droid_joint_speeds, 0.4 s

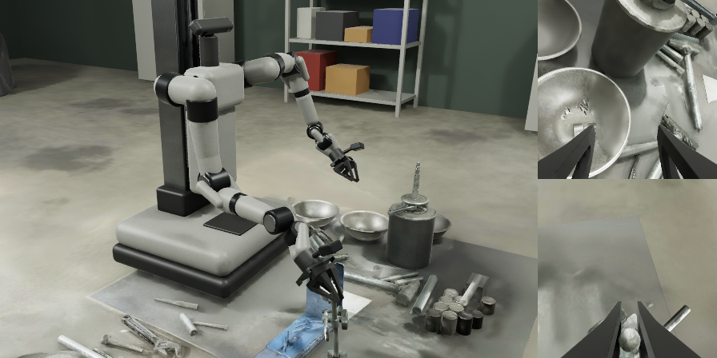R joints 2 -3 18 -94 -6 35 -6, 635 -325 241, 82 -19 -55, -23 -97 0, 12. L joints -15 93 -67 -90 97 -25 -34, 347 471 242, 76 -27 -60, -4 -93 37, 49. Torso joints 80. Base. Camera 1064 -1358 947, -48 81 -34, 86 52 0

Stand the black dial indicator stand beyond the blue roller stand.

[-0.10, 0.02, 0.07, 0.31, 0.02, -0.33, -0.02, 1.00, -0.03, 0.09, -0.21, -0.31, 0.29, 0.16, 0.55, 0.45, 0.000, 0.000, 0.000, 0.000]
